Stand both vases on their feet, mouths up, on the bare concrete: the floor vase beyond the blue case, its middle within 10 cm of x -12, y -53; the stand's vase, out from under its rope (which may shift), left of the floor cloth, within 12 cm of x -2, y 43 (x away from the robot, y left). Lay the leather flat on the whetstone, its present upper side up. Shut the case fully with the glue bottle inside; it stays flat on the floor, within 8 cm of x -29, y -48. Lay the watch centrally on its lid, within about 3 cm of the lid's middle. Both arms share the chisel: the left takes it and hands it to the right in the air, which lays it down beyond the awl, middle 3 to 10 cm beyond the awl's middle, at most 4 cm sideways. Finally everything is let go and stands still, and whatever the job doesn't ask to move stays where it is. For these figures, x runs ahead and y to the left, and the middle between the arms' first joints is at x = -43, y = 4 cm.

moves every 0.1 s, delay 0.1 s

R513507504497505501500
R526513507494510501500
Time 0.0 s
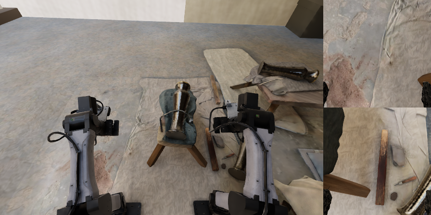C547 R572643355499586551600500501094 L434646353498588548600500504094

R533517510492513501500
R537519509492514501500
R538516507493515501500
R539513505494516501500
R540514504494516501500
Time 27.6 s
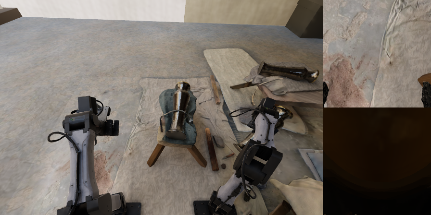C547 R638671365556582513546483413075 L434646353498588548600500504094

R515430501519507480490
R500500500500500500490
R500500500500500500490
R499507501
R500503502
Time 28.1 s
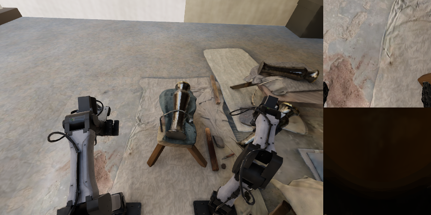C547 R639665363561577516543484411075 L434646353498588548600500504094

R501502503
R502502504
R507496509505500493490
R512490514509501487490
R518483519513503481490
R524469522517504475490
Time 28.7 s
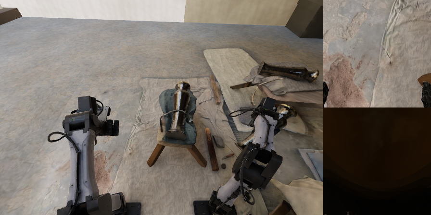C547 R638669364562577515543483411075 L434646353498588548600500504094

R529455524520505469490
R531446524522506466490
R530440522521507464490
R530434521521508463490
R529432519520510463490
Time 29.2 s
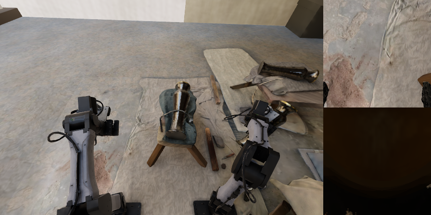C547 R644668371578559521536484408075 L434646353498588548600500504094

R527435517519511463490
R525443514516514464490
R523454513514516466490
R519468511512518469490
R514477507511519471490
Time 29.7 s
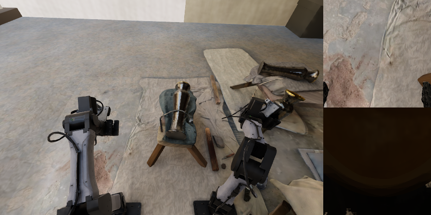C547 R651656378595526517521486403075 L434646353498588548600500504094

R508488502511521473490
R504494498513523474490
R501505493514520478490
R499514490513517481490
R497519488512514484490
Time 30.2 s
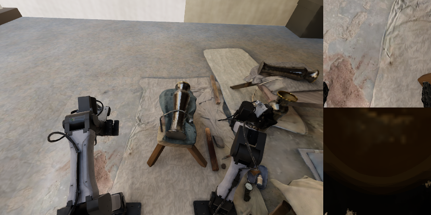C547 R654663381600501495495486401075 L434646353498588548600500504094

R498518491511508488490
R497517495509503491490
R498504500507498493490
R499504504505495494490
R499509508502493495490
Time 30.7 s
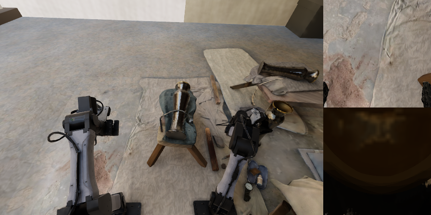C547 R654672376597493478477496403075 L434646353498588548600500504094

R500516510500492496490
R501517512497492497490
R501516512496491497490
R501512513496491497490
R501510513497491497490
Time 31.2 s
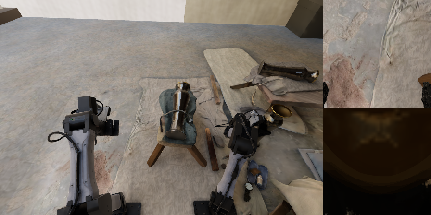C547 R653676374597493476475500403075 L434646353498588548600500504094

R501511513496491497490
R502512513496490497490
R502512514496490497490
R502513514496490497490
R502513514495490497490
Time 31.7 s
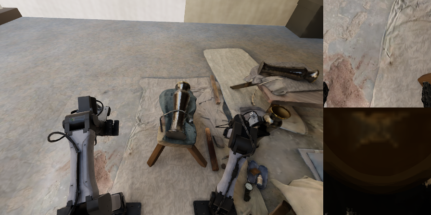C547 R653678374597493475475501403075 L434646353498588548600500504094

R503513514495490498490
R503513514495490498490
R503513514495490498490
R503513514495490498490
R503513514495490498490
R503513514495490498490
R503513514495490498490
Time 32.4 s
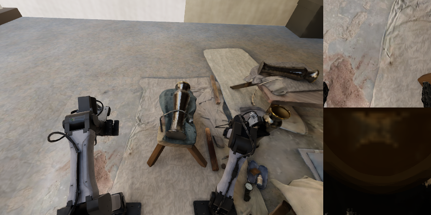C547 R653678374597492475475502403075 L434646353498588548600500504094

R503513515495490498490
R503512514495491498490
R504512512496492499490
R504512510497493499490
R504511509498493499490
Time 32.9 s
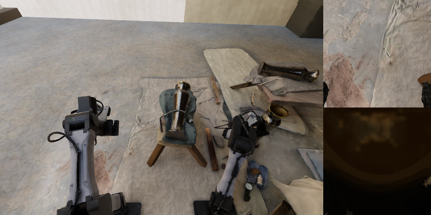C547 R653678375597491478478499403075 L434646353498588548600500504094

R504511509498493499490
R504511509498493499490
R504511509498493499490
R504511509498493499490
R504511508498494499490
R503511508499495500490
R503511507498495500490
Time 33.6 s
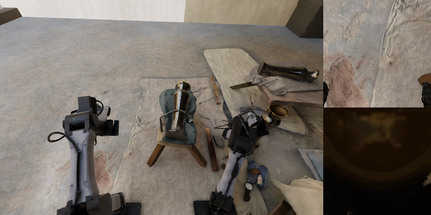C547 R653678376597490480480499402075 L434646353498588548600500504094

R503511507498496500490
R503511507498496500490
R502511507498496500490
R503511507498496500490
R503511507498496500490
R503511506498496500490
R503511507498496500490
R503511507498496501490
R502510506498496501520 L515499504501499497460
R502508506498496501520 L529497508502499494460
R502507505498496501518 L541496511503498492460
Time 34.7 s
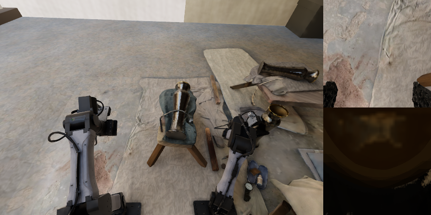C547 R653678377598489482482502402084 L436646353500588548600498503065

R502508501494499503500 L531496510503496493469
R494512501491500504500 L530495510503494492478
R487515501490500505500 L531495510503493492493
R481518502490500506500 L540495511503494491500
R482515503490500505500 L530495510503494492500
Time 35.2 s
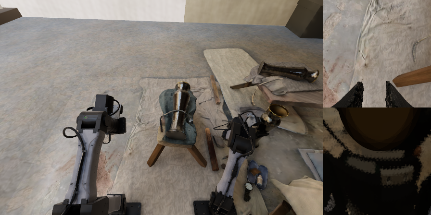C547 R652679378598488486487507401093 L453645355510586549599488501025

R477509504491498506500 L529496509503492492500
R474505502491496506500 L531496508502492492500
R468502502491494507500 L541497507502494490500
R475492503492495506500 L530498507502494492500
R476482504494494505500 L530499507502493492500
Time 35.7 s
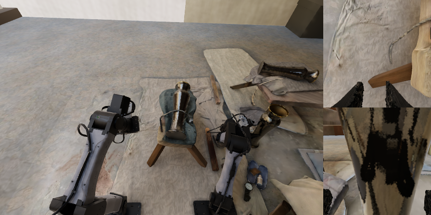C547 R642684380600491496496504400093 L468644356519584550597477503025

R476481504492493506500 L533501505501493492500
R472484504490491507500 L541503503500494491500
R477487504490493506500 L531503504500494493500
R480484503489492507500 L530507506500493493500
R483482500487492508500 L532511506500493493500
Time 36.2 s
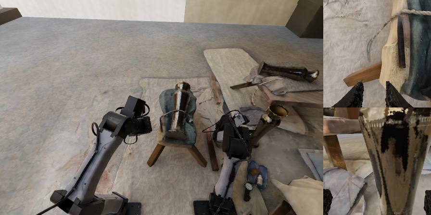C547 R632677383599495509509509401093 L482644354526582550594467505025

R481476499487490509500 L540514505500494493500
R484480498488493507500 L530510507501494495500
R482482504486491507500 L516505510502494496500
R481486510484489506500 L504500511503494498500
R481484512484488505500 L501499509503495499500
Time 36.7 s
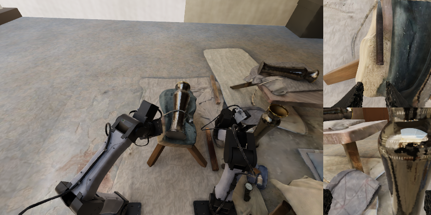C547 R626667386597502523523509403093 L493648354531582549592461508025

R480473517487485505500 L500500508503496500500
R481467522489482505500 L500500507503497501500
R486473515489486504500 L500501506503498501500
R483476514489484505500 L500501506502498501500
R480478515488482506500 L501501506
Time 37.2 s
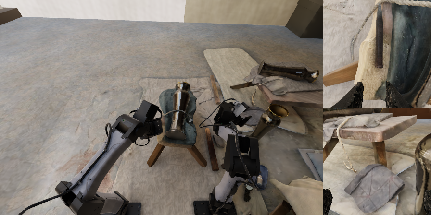C547 R620660395590509543543507410093 L493648354530581550591460509025

R474474516488479507500 L501500505
R471468515490477508500 L501500505
R467469510490477509500 L501500505
R466472506490477510500 L501500505
R463476500489477511500 L501500505
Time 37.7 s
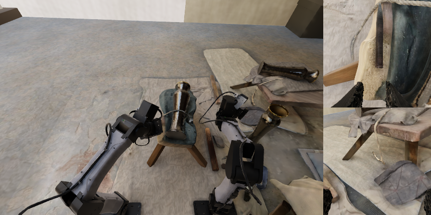C547 R611652404572521566566510425093 L493648354530581550591460510025

R462477496489477511500 L501500505
R459477490489477511500 L501500505
R458476486490477512500 L500501503
R456476480490477512500 L500500502
R455475476491478512500
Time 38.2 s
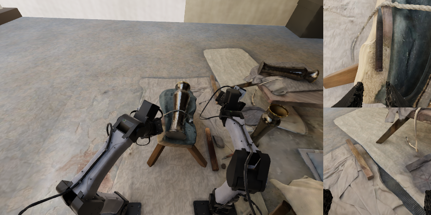C547 R597645406545536582582520446093 L493648355529581551591461510025

R455476470491478513500
R455476466491479513500
R466481469492485508500
R468481466492486508500
R467481463492486509500
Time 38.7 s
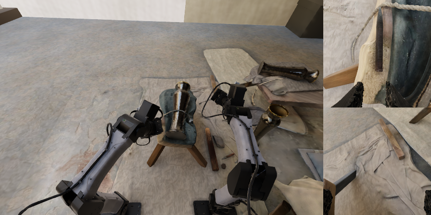C547 R583638401516546587588534466093 L493648355529581552591461510025

R471481465493487507500
R470477461495487507500
R468476458495487508500
R471478459495488507500
R471476456495487508500
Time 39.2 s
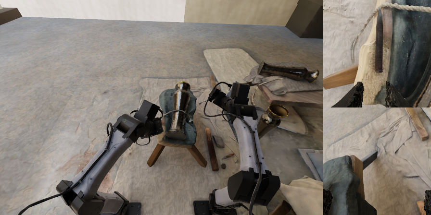C547 R571634394493552585586546478093 L493648356529581552591461510025

R469477453495487509500
R471479454495488508500
R470479451495488508500
R470478449495488509500
R471479450495488508500
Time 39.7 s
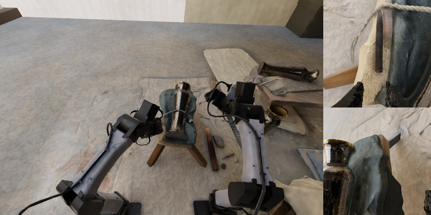C547 R560627384472553580580559489093 L493648356529581552591461510025

R479484458496491505500
R483487461496492504500
R486489463496494503500
R487488464497494502500
R489487465498495501500
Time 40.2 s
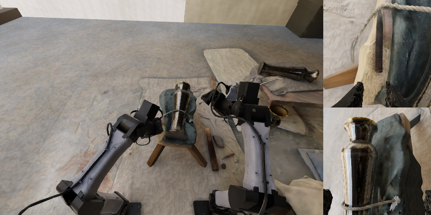C547 R552622375458552574573568494093 L493648356529581552591461510025

R491488467499496500500
R493490469499497499500
R494491471499497499500
R494490472499497499500
R495490472500497499500
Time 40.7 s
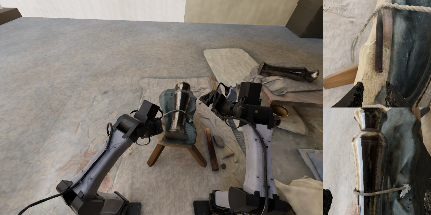C547 R549620370451551571569572496093 L493648356529581552591461510025

R495491473500498498500
R497493475500498497500
R498494477500499496500
R499494479501499496500
R500494480501499495500
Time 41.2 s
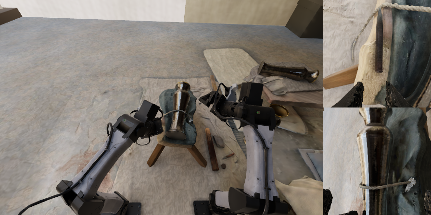C547 R548619368448551569567574496093 L493648356529581552591461510025

R500494480501500495500
R500495480501500495500
R501495481501500495500
R501495481501500495500
R501495481501500495500
R500495481501500495500
R500495481501500495500
R501495481501499495500
R501495481501499495500
R500495481501499495500
R501495481501500495500
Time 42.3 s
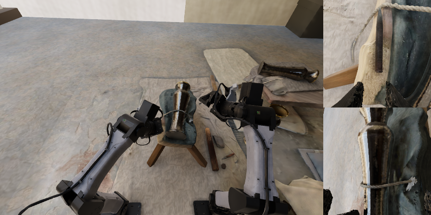C547 R547619368448550569567574496093 L493648356529581552591461510025

R501496482501500495500
R501496482501500494500 L505508508
R501495482501500494500 L509514515
R501496482501500494500 L510517516
R502496482501500494500 L509519515
R502496482501500494500 L508516513
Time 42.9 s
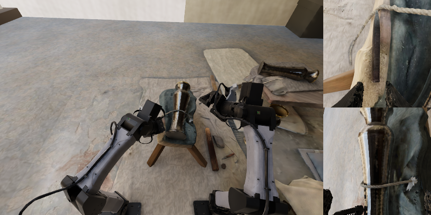C547 R547619368448550569567574496093 L496651359529581551591461510025

R501496482501500494500 L507513512
R501496482501500494500 L506511509
R501496482501500494500 L504511507
R502496482501500494500 L503511506
R502496482501500494500 L503512506
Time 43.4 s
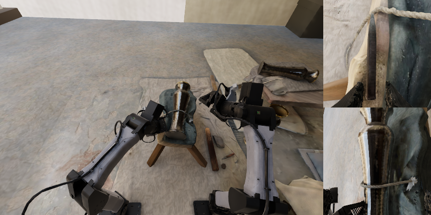C547 R547619368448550569567574496093 L498655362529580552591460510025

R502496483501500495500 L503513506
R502498486501500495500 L503513506
R502499487501500495500 L502510504
R502499488501500495500 L501508503
R502499488501500495500 L499508501
